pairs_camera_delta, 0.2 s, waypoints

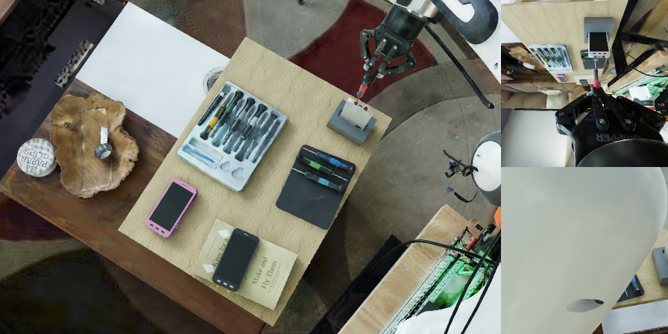R 249 -186 1223, -41 74 54, 82 56 -14, 11. Camera 1643, 0 -24 -97

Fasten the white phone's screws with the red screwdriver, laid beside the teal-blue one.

position x=+1 y=+0 z=+2 rotation rx=+0.1 ry=+0.1 rz=-0.1 grip=-11
